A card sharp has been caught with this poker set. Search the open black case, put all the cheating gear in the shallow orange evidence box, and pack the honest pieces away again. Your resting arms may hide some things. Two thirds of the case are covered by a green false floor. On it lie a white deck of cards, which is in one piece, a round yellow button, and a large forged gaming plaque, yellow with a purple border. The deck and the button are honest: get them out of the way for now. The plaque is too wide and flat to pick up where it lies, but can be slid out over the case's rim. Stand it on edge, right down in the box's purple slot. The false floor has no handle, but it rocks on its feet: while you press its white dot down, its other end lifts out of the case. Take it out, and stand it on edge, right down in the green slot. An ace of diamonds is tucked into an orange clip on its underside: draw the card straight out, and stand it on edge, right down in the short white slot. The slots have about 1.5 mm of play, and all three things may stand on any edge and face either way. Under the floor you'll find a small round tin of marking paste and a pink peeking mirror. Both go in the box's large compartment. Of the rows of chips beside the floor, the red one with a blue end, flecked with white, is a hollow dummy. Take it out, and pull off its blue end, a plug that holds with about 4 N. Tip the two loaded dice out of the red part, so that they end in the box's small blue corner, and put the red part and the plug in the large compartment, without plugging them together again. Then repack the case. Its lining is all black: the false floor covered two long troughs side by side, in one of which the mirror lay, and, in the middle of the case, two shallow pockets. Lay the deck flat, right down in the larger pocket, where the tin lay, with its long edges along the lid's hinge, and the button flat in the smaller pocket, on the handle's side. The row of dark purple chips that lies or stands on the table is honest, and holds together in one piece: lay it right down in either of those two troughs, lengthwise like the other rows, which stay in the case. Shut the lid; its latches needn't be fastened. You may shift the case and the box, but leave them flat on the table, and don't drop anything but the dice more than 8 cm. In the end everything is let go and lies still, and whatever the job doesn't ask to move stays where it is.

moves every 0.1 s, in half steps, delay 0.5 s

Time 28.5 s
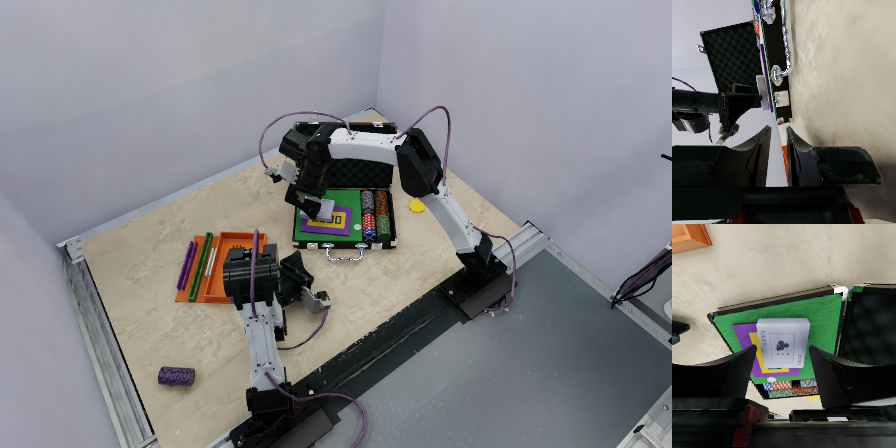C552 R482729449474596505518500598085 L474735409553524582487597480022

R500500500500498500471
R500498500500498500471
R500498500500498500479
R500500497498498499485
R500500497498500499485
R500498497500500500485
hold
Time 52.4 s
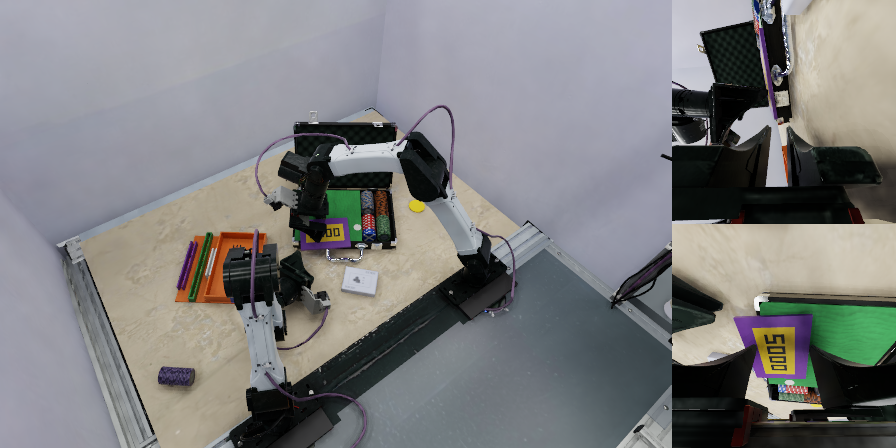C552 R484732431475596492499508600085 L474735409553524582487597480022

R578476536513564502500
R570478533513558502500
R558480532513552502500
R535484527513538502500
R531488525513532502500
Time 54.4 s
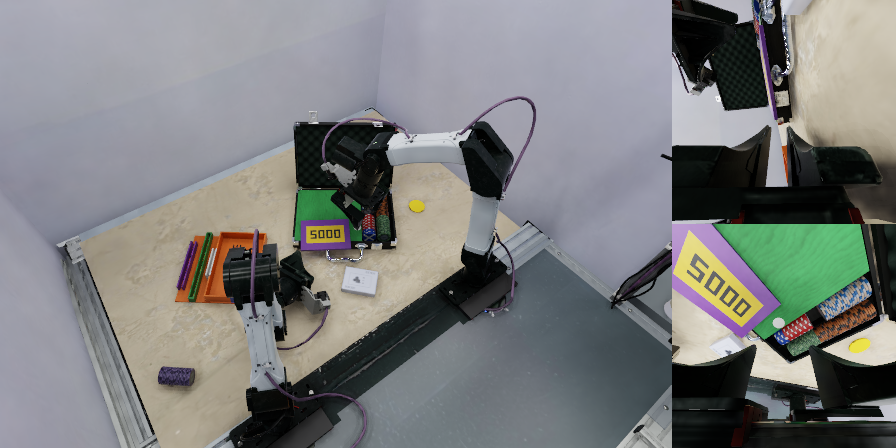C552 R517724436481597512561502579085 L474735409553524582487597480022

R501498506
hold
hold
hold
hold
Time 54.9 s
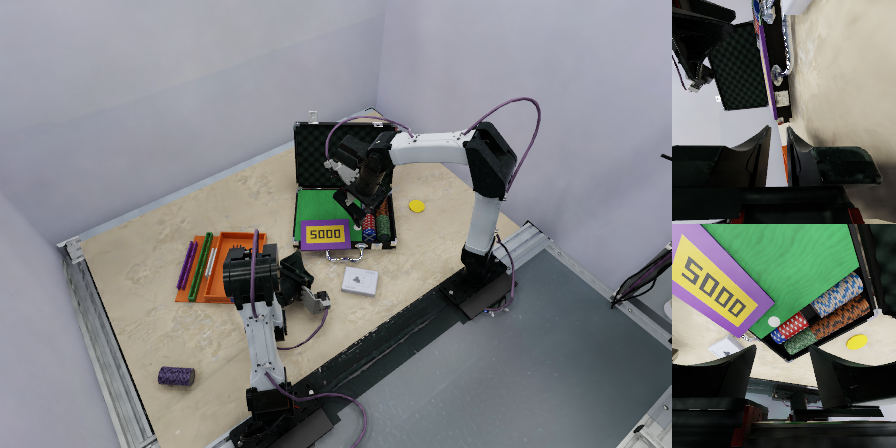C552 R519722437481597516564499577085 L474735409553524582487597480022

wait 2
L518500513500506500500
L531500525500510500500
L534500529500510500500
L534504529500508500500
L526512526
L520516527
L512514521
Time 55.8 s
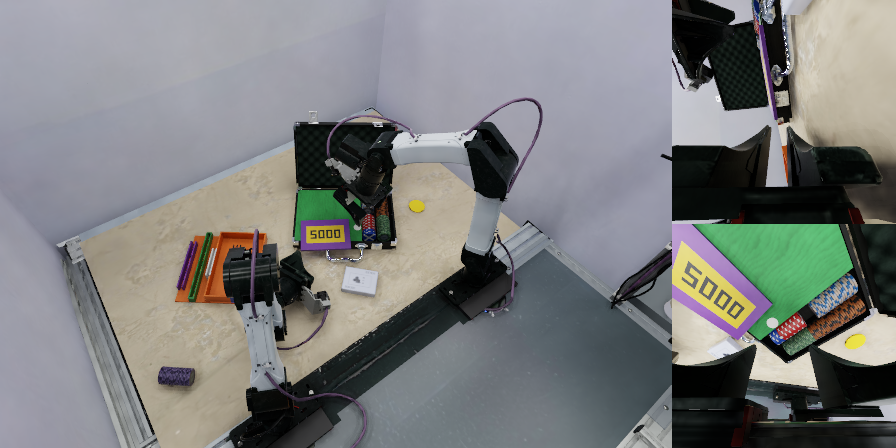C552 R519722438481597517565499576085 L474734410553524581486597481022

L509512519
L508512516494496498500
L510512520494498498500
L512510521
L510512520
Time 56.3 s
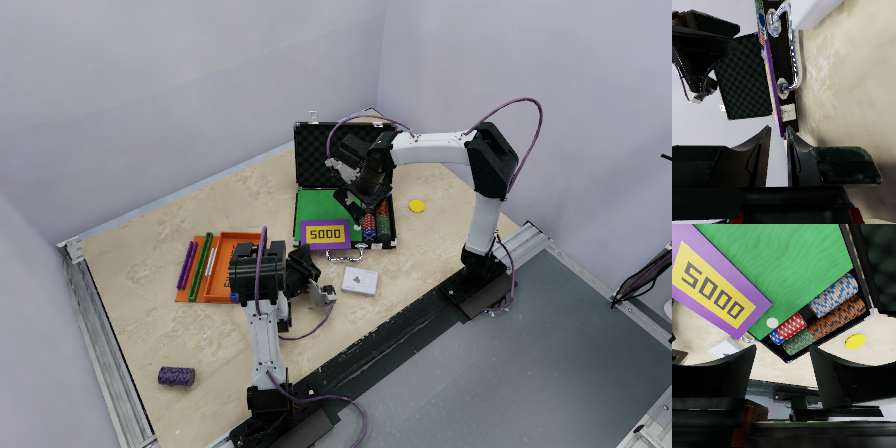C552 R519722438481597517565499576085 L480734415557522579485597483022

L508514516496496499500
L507512510
L504510508
L500506507
L500506507
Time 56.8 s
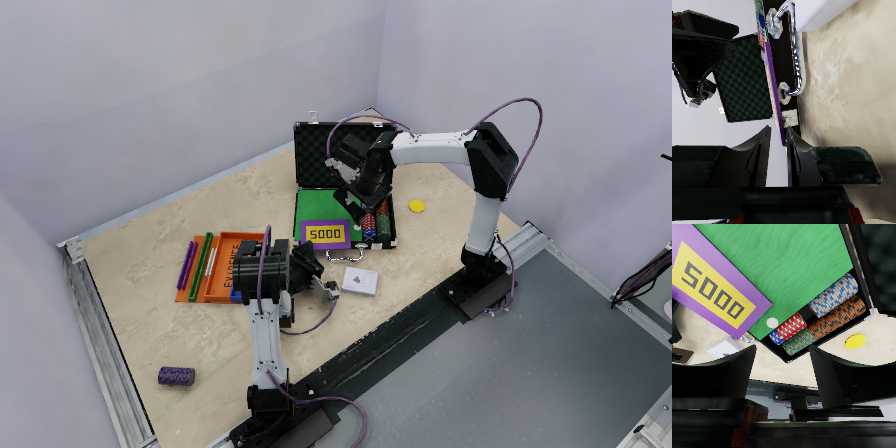C552 R519722438481597517565499576085 L481734418557523579485597483022

L500506507
L501506506
L501506506
L502504501
hold
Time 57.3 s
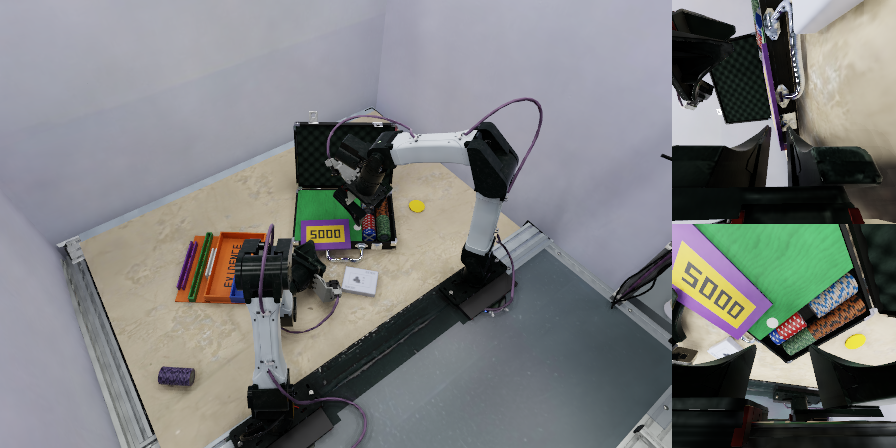C552 R519722437481597517565499576085 L482735418556524579485597482022

hold
hold
hold
R500500500500500500460 L500500500500502500478
R500500500500500500460 L500500500500502500478
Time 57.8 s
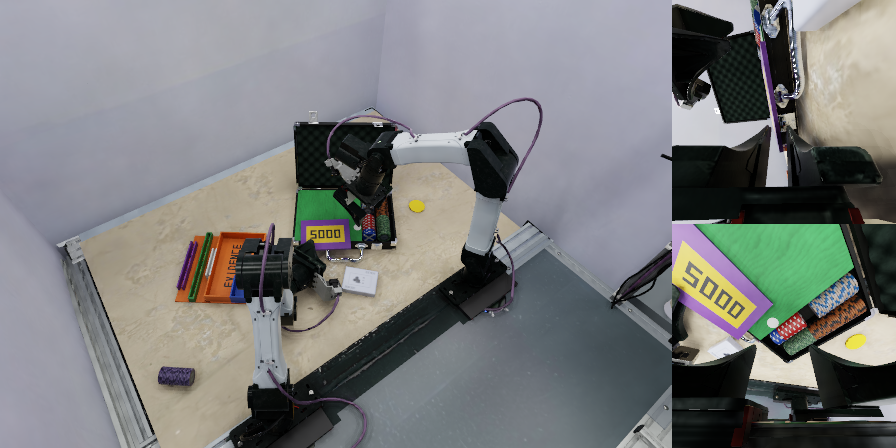C552 R519722437481597517565499576085 L482736419555524580485597481022

R500500500500500500460 L500498500500502500486
R500500500500500500460 L500522490488500499491
R500500500500500500460 L499528487487500498492
R500500500500500500474 L499526487488500499492
L499526487488500499492
L498524489488500499492
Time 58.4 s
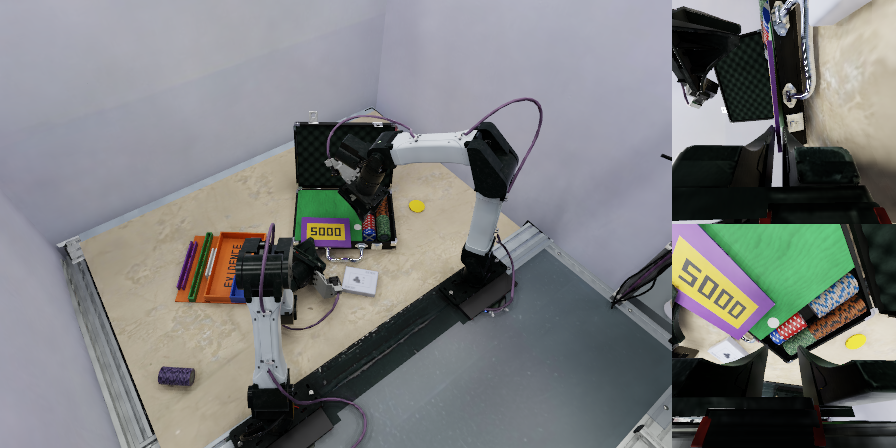C552 R519722437481597517565499576042 L482732420556519581485598487009

L500522490490500500492
L501522488490500500492
L503522490490500500492
L500522490490500500492
L494504491490500500493
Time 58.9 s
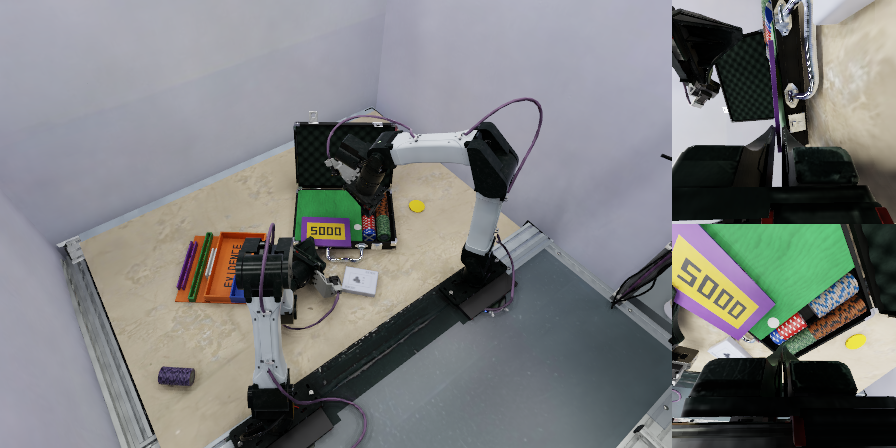C552 R519722437481597517565499576000 L482732420556519581486598486008

L490486493490498500492
L473464493490498500493
L456448496
L447442502
L433436501501490496493
L424432503499482492494
L419430504496472485494
L413426505495464479495
R484508498 L412428506495460477495
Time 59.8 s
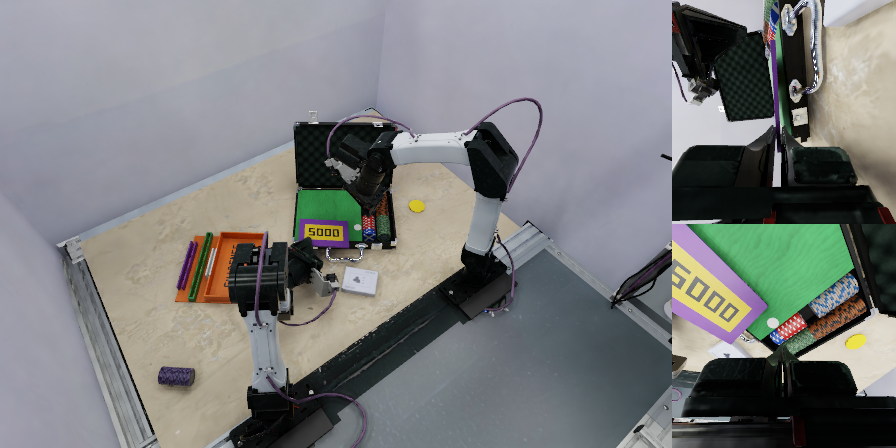C552 R519722437481597517565499576000 L479728417557526578488596477007

R468516497500498500500 L413422509497458476495
R457520499 L409418514499456477495
R449522503 L405416516502454477495
R449512503 L404416520502454477495
R454504502504500505500 L401412522501452478495
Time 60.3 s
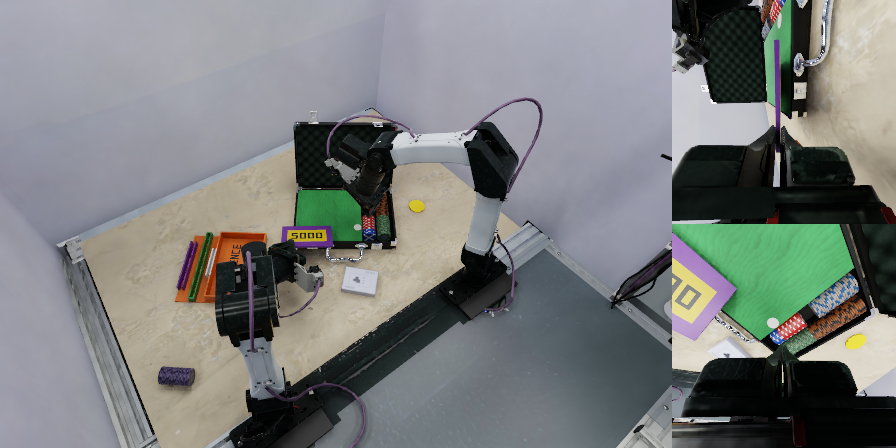C552 R519722437481597517565499576000 L467726413551534579503591459006

R464500502504502505500 L397410525502450480495
R472498502 L387408525503448482495
R477498501 L384406525503448485495
R479498502 L383400530505450489495
R479498502 L404396538516462499495
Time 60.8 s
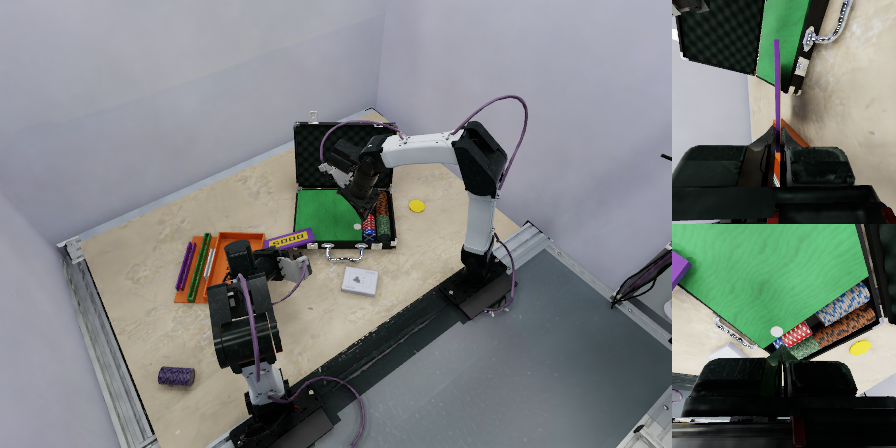C552 R515726437482597516564499577000 L457724408540541582529579446006

R480498503 L405388543520462502495
R483498503 L401390540519462501495
R490500503 L410392544523468506495
R498500503 L398394540519464504495
L392394541517462504495
